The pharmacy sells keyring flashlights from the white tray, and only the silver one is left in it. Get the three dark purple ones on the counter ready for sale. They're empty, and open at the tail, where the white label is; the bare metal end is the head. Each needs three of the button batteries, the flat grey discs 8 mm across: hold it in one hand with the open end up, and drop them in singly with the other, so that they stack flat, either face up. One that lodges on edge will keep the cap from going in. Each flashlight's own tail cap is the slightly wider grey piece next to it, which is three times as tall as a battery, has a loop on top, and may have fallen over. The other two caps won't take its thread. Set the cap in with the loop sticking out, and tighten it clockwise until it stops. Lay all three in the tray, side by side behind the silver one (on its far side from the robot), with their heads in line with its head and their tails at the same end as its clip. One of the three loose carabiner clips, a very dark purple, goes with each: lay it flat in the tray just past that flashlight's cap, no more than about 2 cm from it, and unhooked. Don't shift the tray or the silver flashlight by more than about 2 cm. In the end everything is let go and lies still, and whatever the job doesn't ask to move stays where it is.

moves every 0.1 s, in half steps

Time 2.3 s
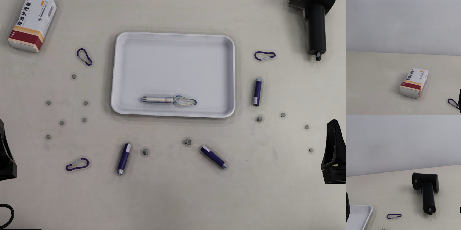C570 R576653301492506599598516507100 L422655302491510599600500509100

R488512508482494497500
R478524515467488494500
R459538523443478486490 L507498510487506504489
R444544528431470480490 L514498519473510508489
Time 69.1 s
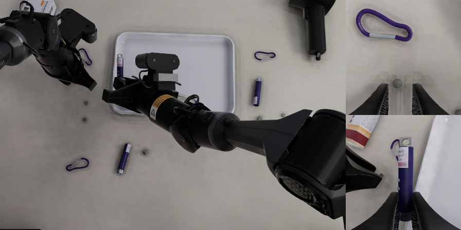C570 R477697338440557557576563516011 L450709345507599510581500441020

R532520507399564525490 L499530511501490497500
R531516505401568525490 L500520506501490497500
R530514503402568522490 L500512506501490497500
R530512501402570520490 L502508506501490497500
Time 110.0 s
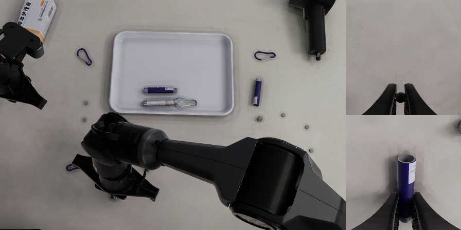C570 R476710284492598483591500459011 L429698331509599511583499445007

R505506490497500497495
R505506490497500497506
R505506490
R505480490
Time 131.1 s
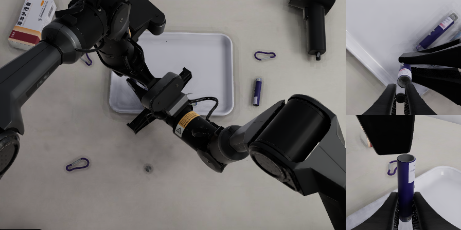C570 R482698340429523567568500573012 L481685338508599509571500430007

L506486500
L504490501
L503494501
hold
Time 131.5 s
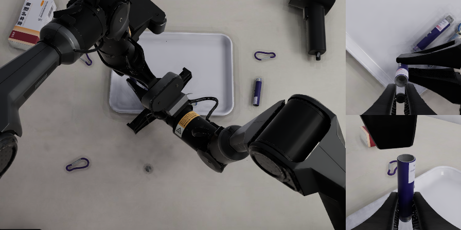C570 R482698340429523567568500573012 L481683338510599509571500430007

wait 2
L506506506
L515512514
L515516514
L511524509
L503524503
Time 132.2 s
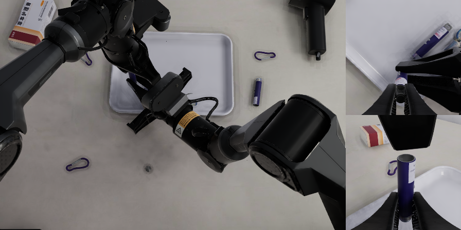C570 R482698340429523567568500573012 L483684339510599510571500429007

L501518504
L501514504
L501514504
L501514504
L501514504
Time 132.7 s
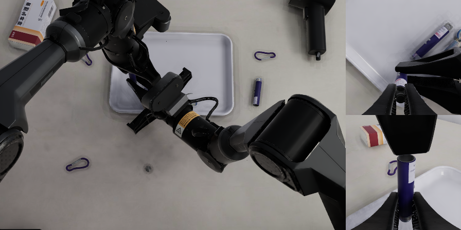C570 R482698340429523567568500573012 L483684339510599510571500429007

L501512504
L501508502
hold
hold
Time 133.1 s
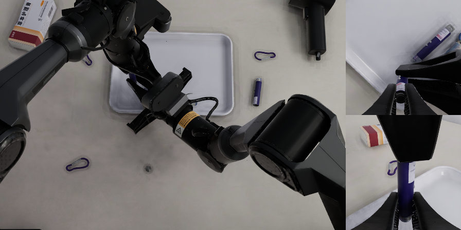C570 R482698340429523567568500573012 L483686340510599510571500430007

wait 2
L499502496
L496502495
L496502495
L499500496
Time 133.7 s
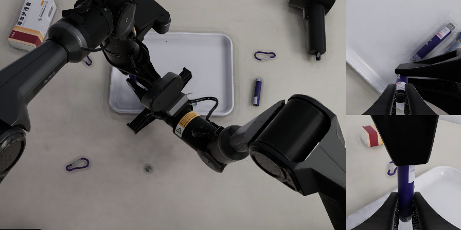C570 R482698340429523567568500573012 L483686339509599509571500430007

hold
L499496498
L499496498
L499496498
L500496500
L500496500
L500496500
L500496500
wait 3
